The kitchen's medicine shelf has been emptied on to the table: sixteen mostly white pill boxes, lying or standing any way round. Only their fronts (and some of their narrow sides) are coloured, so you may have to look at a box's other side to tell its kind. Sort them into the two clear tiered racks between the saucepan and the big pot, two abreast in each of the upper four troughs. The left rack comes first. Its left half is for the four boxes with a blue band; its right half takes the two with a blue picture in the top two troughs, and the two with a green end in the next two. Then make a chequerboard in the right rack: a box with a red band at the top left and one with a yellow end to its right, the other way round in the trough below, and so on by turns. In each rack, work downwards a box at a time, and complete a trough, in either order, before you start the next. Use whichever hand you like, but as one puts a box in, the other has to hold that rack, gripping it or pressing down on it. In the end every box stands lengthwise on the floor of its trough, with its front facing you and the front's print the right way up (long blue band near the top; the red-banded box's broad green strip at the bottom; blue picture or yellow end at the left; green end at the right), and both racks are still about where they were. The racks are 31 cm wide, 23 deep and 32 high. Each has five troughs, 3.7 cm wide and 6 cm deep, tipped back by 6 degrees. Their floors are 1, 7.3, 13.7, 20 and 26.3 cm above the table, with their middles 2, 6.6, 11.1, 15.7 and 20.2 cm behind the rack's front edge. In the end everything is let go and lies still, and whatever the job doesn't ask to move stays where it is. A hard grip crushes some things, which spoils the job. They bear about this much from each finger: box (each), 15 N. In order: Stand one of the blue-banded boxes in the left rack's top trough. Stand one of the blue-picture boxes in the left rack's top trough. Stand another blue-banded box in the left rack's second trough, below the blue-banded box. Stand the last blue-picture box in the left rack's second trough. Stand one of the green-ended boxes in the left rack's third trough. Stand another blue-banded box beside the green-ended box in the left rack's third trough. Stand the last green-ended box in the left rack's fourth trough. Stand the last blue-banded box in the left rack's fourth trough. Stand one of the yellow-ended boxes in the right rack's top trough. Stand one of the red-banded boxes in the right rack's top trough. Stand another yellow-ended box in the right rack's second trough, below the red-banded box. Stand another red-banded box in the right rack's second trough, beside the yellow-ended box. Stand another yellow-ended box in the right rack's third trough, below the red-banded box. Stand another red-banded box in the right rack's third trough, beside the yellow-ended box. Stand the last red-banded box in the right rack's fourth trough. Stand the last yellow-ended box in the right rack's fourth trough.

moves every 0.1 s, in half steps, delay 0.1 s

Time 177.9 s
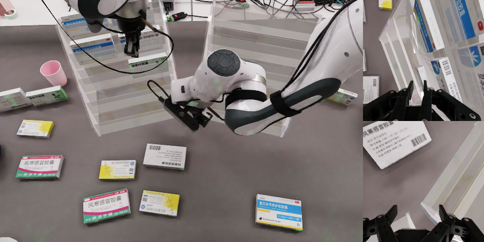C559 R500689370473594522426465557088e608565318 L465637392488598518510483598026e405540286

R498520496 L390494450492556510500
R498520496 L392494452494556508500
R498520496 L394494452494556508500
R498520496 L396494452494556508500
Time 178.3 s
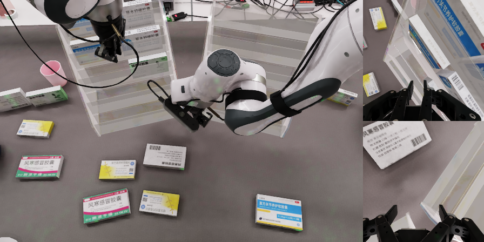C559 R500689370473594522426465557088e608565318 L451637388489598515536490593026e396535282

R498520496 L396494452494556508500
R498520496 L396496454496556508500
R498520496 L396496456496556508500
R498520496 L398498456496556506500
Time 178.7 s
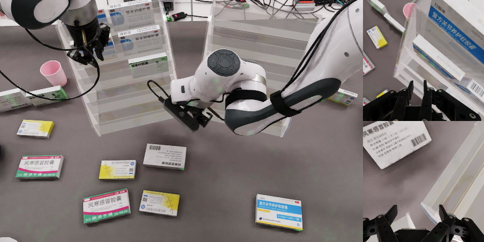C559 R500689370473594522426465557088e608565318 L436638383490599513562496578026e386531276

R498520496 L398498458496558506500
R498520496 L398500460496558506500
R498520496 L398502462498558506500
R498520496 L400504466498556506500
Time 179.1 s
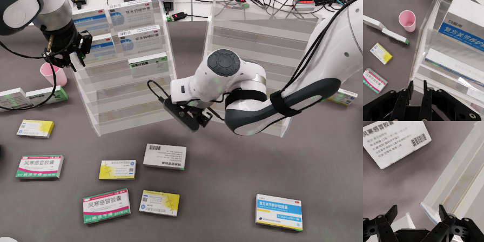C559 R500689370473594522426465557088e608565318 L422639380491599511581501558026e379530272

R498520496 L402504466498556506500
R498520496 L402506470498558506500
R498520496 L404508472498558506500
R498520496 L404510476498558504500
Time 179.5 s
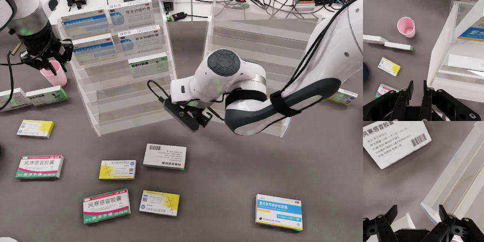C559 R500689370473594522426465557088e608565318 L408641379492599509594504534026e373529269

R498520496 L406512478498558504500
R498520496 L408514482498558504500
R498520496 L410514484498558504500
R498520496 L412516488498558504500
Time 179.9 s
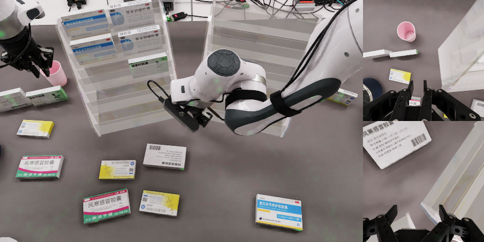C559 R500689370473594522426465557088e608565318 L394644379494600507600505507026e369529268

R498520496 L414518492498558504500e482500484
R498520496 L416520494498558504500e488500490
R498520496 L418524498496556502500
R498520496 L424530502496554502500
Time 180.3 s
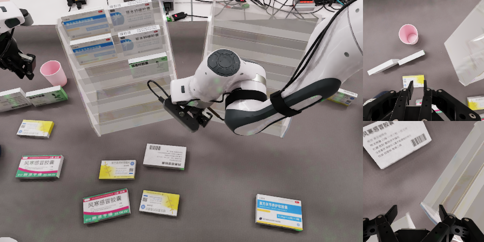C559 R500689370473594522426465557088e608565318 L381646379495600507598507482026e367529268

R498520496 L426536508494554502500
R498520496 L428540514494554502500
R498520496 L426540518494556502500
R498520496 L424538522494556504500
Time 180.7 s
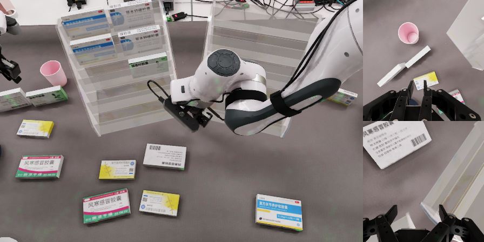C559 R500689370473594522426465557088e608565318 L369651380497600506589505456026e368529271

R498520496 L422538524496554504500
R498520496 L424540526496554504500
R498520496 L424542526494554504500
R498520496 L422544524494554504500
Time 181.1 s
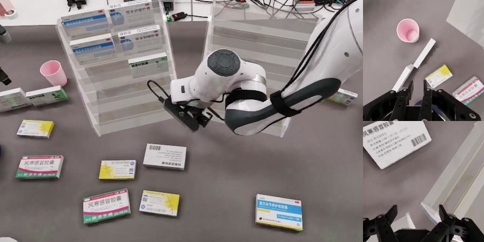C559 R500689370473594522426465557088e608565318 L358656384499600505574504433026e372531278

R498520496 L422546524494554504500
R498520496 L446536516494538504500
R498520496 L454536514494536502500
R498520496 L466534514496534500500
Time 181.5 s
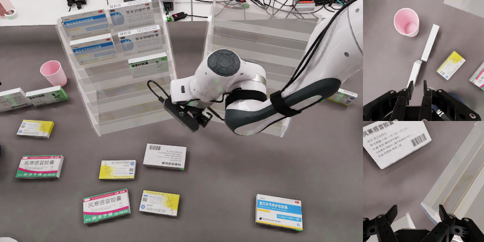C559 R500689370473594522426465557088e608565318 L345662387498600503554504416026e377534288

R498520496 L468534512496534498500
R498520496 L476528506496524498500
R498520496 L482528502496522498500
R498520496 L490526502496520498500
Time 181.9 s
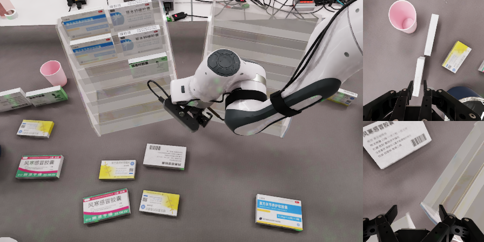C559 R500689370473594522426465557088e608565318 L340665389498600502542503409026e379537293

R498520496 L492526500496520498500
R498520496 L494526500496518498500
R498520496 L494526500496516498500
R498520496 L494524500496514498500
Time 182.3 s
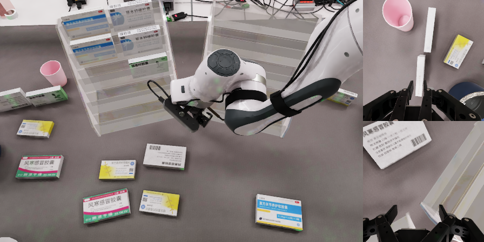C559 R500689370473594522426465557088e608565318 L338668390498600501534502406026e379539296

R498520496 L494524500498514496500
R498520496 L496522498498512496500
R498520496 L500518496498510496500
R498520496 L502512496498506498500
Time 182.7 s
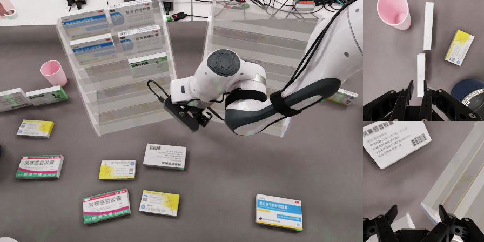C559 R500689370473594522426465557088e608565318 L336670390499600501530501404026e379540298

R498520496 L506508496
R498520496 L508508496
R498520496 L508508496
R498520496 L504506496
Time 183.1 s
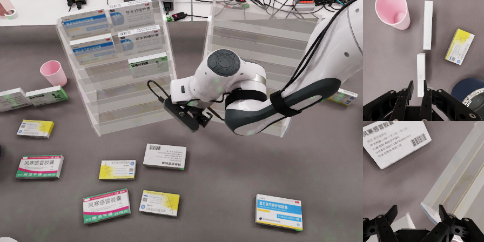C559 R500689370473594522426465557088e608565318 L337671391499600501529501404026e379540299

R498520496 L502504496
R498520496 L500502496
R498520496
R498520496
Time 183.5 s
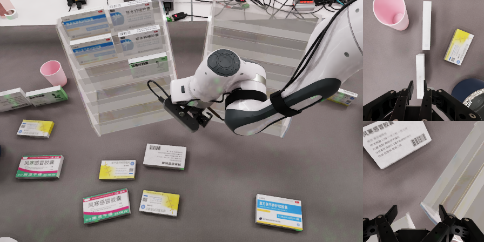C559 R500689370473594522426465557088e608565318 L337671390500600500528500404026e379540299

R498520496
R498520496 L502516498500500500524
R498520496 L502534498500500500524
R498520496 L502532498500500500523
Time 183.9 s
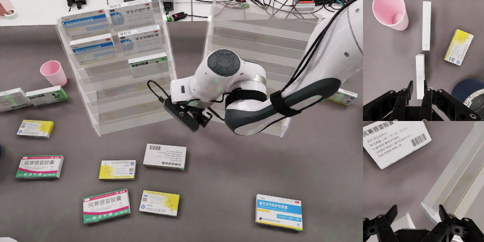C559 R500689370473594522426465557088e608565318 L337672390500600500528500404035e379540300

R498520496 L500540498500500500508
R498520496 L500540498
R498520496 L500538500
R498520496 L500528500
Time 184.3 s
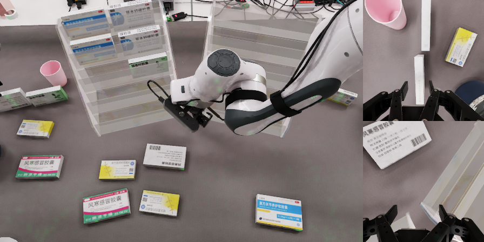C559 R500689370473594522426465557088e608565318 L337678390500600500527500404050e379542303

R498520496 L500524500
R498520496 L500520500
R498520496 L500520500
R498520496 L500522500
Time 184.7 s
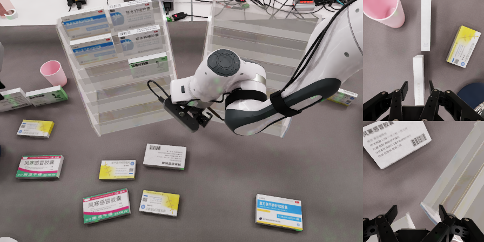C559 R500689370473594522426465557088e608565318 L337681390500600500527500404050e380544305

R498520496 L500522500
R498520496 L500522500
R498520496 L500516500
R498520496 L498510502
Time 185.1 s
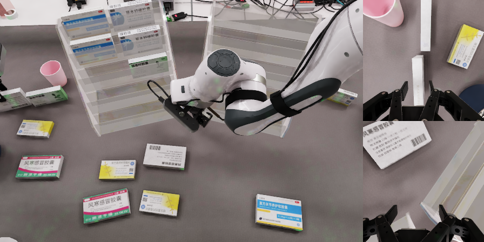C559 R500689370473594522426465557088e608565318 L337683390500600500527500404050e380545306

R498520496 L500504502
R498520496
R498520496
R498520496
R498520496
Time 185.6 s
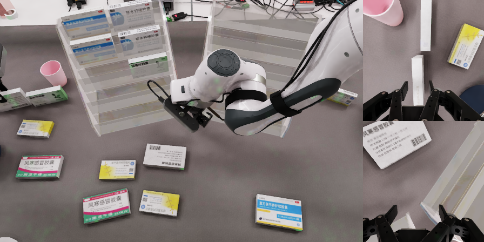C559 R500689370473594522426465557088e608565318 L337684390500600500527500404050e380545307

R498520496
R498520496
R498520496
R498520496 L500502498502500500468
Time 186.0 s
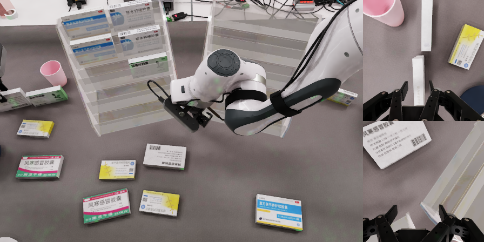C559 R500689370473594522426465557088e608565318 L337684390500600500528500404050e380545307

R498520496 L500502498502500500468
R498520496 L500502498500500500470
R498520496 L500500496500500500488
R498520496
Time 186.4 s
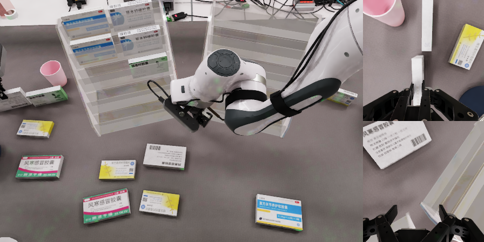C559 R500689370473594522426465557088e608565318 L337684390500600501528501404019e380545306

R498520496
R498520496
R498520496
R498520496
R498520496
R498520496
R498520496
R498520496
R498520496
R498520496
R498520496 L500480498500494500500
R498520496 L502458498500490500500
R498520496 L504432498500474500500
R498520496 L510408498502460500500
R498520496 L526384492500452500500
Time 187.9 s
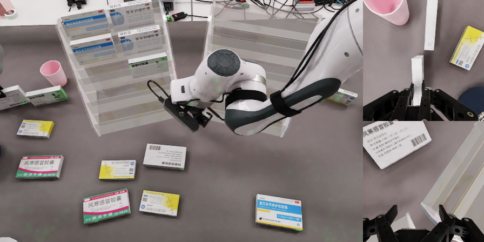C559 R500689370473594522426465557088e608565318 L336680391499600503537503407019e379543303

R498520496 L540372488500448498500
R498520496 L556368482500446496500
R498520496 L562370480500446496500
R498520496 L570378476500446496500
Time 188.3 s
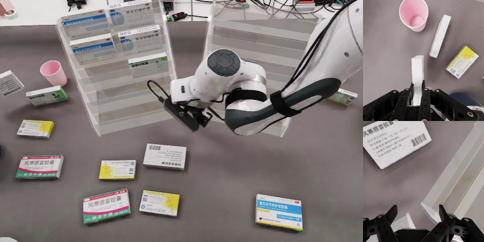C559 R500689370473594522426465557088e608565318 L342663391498600504560504420019e378537292

R498520496 L574384476500446496500
R498520496 L580390476502446496500
R498520496 L580394476502446498500
R498520496 L584398476502446498500
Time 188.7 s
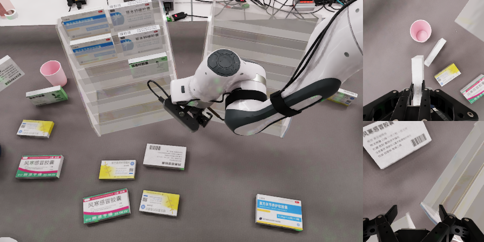C559 R500689370473594522426465557088e608565318 L354648390499600506580505440019e373531279

R498520496 L586400476502446498500
R498520496 L588404478502444498500
R498520496 L588406478502444498500
R498520496 L580414480502444500500
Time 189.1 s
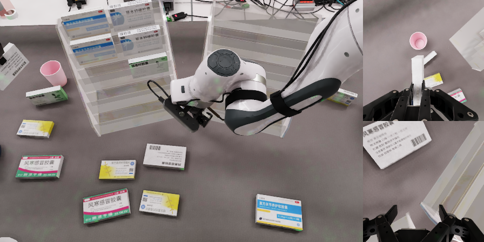C559 R500689370473594522426465557088e608565318 L366637388500600507592503461019e367529270

R498520496 L574420482502444500500
R498520496 L562430486502444502500
R498520496 L554436488500444502500
R498520496 L548440490500444504500
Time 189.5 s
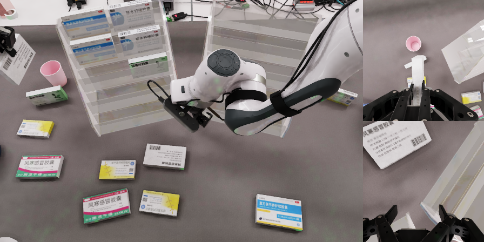C559 R500689370473594522426465557088e608565318 L382627385501600509600500490019e365529264

R498520496 L546442492500444504500
R498520496 L548442494502444504500
R498520496 L548444494502442504500
R498520496 L550446494502442504500
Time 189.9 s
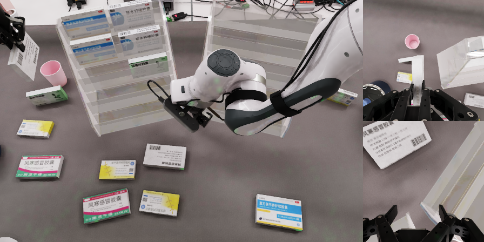C559 R500689370473594522426465557088e608565318 L392622384501600510598497517019e365529263

R498520496 L548446494502442504500
R498520496 L550448494502442502500
R498520496 L550450494504442502500
R498520496 L552454494504442502500
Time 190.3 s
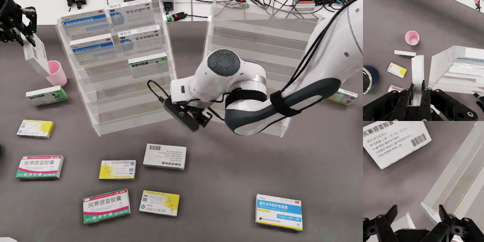C559 R500689370473594522426465557088e608565318 L401618383501599511591495541019e367528262

R498520496 L552458492502442502500
R498520496 L554460492502442502500
R498520496 L556462494502442502500
R498520496 L558466496502442502500
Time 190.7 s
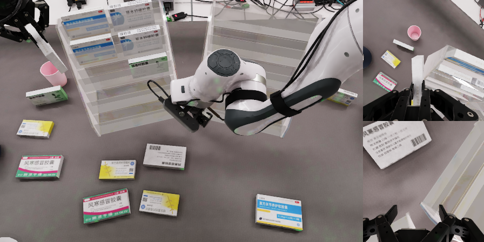C559 R500689370473594522426465557088e608565318 L412615381500599513574491566019e368528261

R498520496 L560472498502442502500
R498520496 L562478502502442500500
R498520496 L564484506502442500500
R498520496 L566492512502442500500
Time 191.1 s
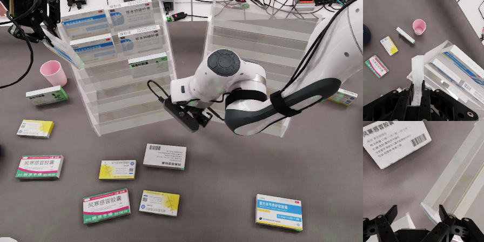C559 R500689370473594522426465557088e608565318 L422612378500599515553487584019e370528261

R498520496 L568500516502442500500
R498520496 L568510524502442500500
R498520496 L566520532504442498500
R498520496 L560532540506442498500
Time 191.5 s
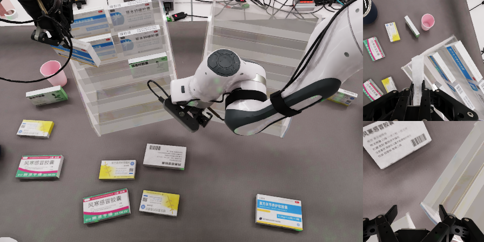C559 R500689370473594522426465557088e608565318 L431614378499599515531486594019e374528263

R498520496 L552542546506442496500
R498520496 L538546548504446496500
R498520496 L526542548504452498500
R498520496 L518534544504458498500
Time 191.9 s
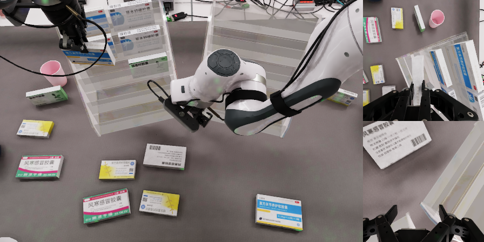C559 R500689370473594522426465557088e608565318 L437621381498599517505483598019e379529268

R498520496 L512516536504470500500
R498520496 L508510534504474500500
R498520496 L504506532504476500500
R498520496 L502506532504476500500
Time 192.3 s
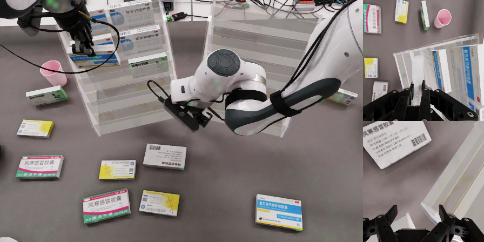C559 R500689370473594522426465557088e608565318 L439627384497598518490482598019e382530272

R498520496 L500510532504478500500
R498520496 L498512532504478500500
R498520496 L498514532502480500500
R498520496 L498514530502480502500
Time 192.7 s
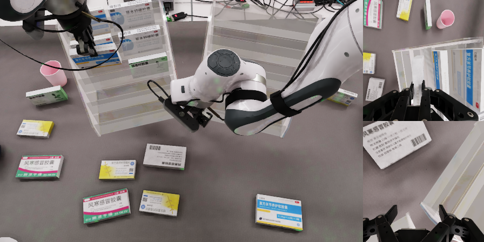C559 R500689370473594522426465557088e608565318 L439628385498598518484482597019e383530273

R498520496 L498508528502484502500
R498520496 L500502524502488502500
R498520496 L500496524502490502500
R498520496 L498494522502492502500
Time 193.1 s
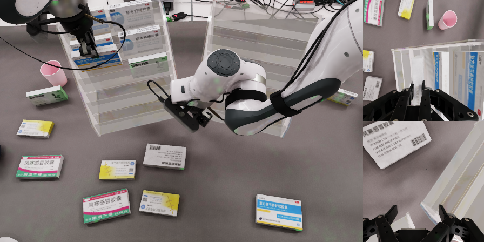C559 R500689370473594522426465557088e608565318 L439630386497598518479482596019e384530274

R498520496 L498494522502492502500
R498520496 L498494522502492502500
R498520496 L500494520502494502500
R498520496 L500498516
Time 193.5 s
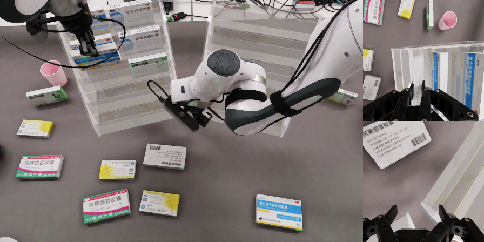C559 R500689370473594522426465557088e608565318 L439630387497598519477481596019e384530274

R498520496 L500500510
R498520496
R498520496
R498520496 L496498496
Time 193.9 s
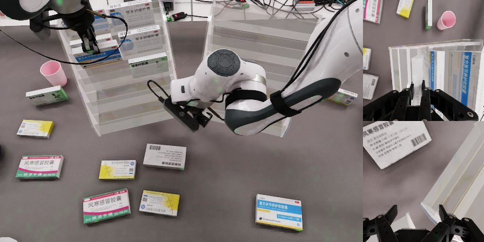C559 R500689370473594522426465557088e608565318 L440630390497598519476481595019e385531276

R498520496 L496496494
R498520496 L496496494
R498520496 L498496494
R498520496 L500498494
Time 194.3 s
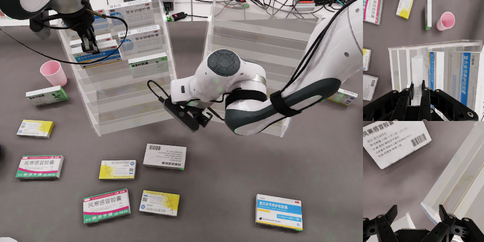C559 R500689370473594522426465557088e608565318 L439630390496598519476480595019e385531276

R498520496 L500498494
R498520496 L500498494
R498520496 L500498494
R498520496 L500498496
R498520496 L498498496
R498520496 L498498496
R498520496 L498498496
R498520496 L498498496
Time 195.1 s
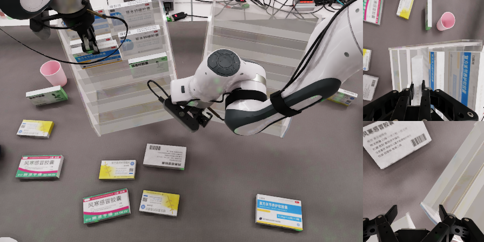C559 R500689370473594522426465557088e608565318 L439630389496598519476481595019e385531276

R498520496
R498520496
R498520496
R498520496 L500504498
R498520496
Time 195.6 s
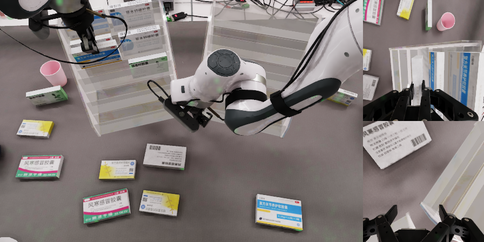C559 R500689370473594522426465557088e608565318 L439630389496598519476481595019e385531276

R498520496
R498520496 L500512500
R498520496 L500524500500498500500
R498520496 L502536500
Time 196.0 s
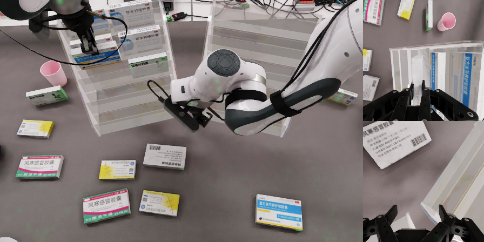C559 R500689370473594522426465557088e608565318 L439631388495598518476481595019e385531276

R498520496 L504544504
R498520496 L506548508504496498500
R498520496 L508550512
R498520496 L508540514
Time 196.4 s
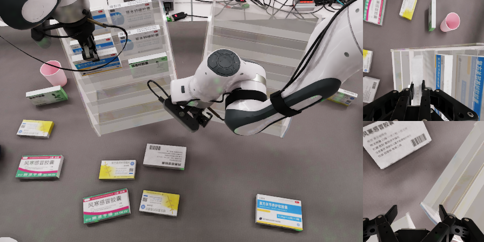C559 R500689370473594522426465557088e608565318 L438636386495598518475481595019e385531276

R498520496 L508538516
R498520496 L508536518
R498520496 L508536518
R498520496 L508530518
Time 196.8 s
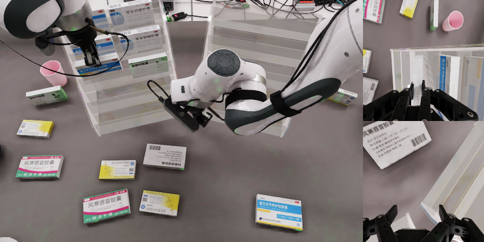C559 R500689370473594522426465557088e608565318 L438639386495598518474481595019e386531276

R498520496 L508528518
R498520496 L510528516
R498520496 L510530516
R498520496 L508532516
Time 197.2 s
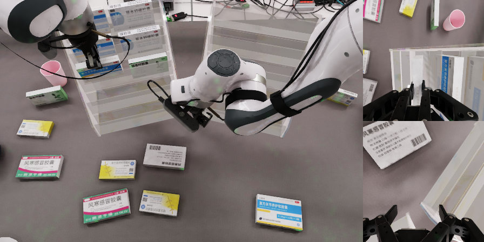C559 R500689370473594522426465557088e608565318 L438642386495598518474481595019e386531277

R498520496 L508530516
R498520496 L508524516
R498520496 L508520516
R498520496 L508516516
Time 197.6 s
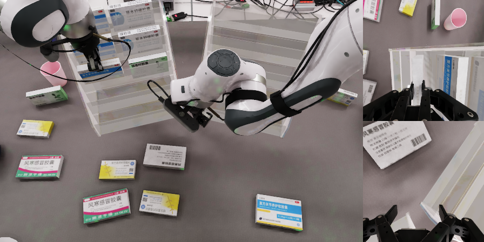C559 R500689370473594522426465557088e608565318 L438644386495598518474481595019e387532278

R498520496 L508514516
R498520496 L508514516
R498520496 L508514516
R498520496 L506512516
R498520496 L504510512
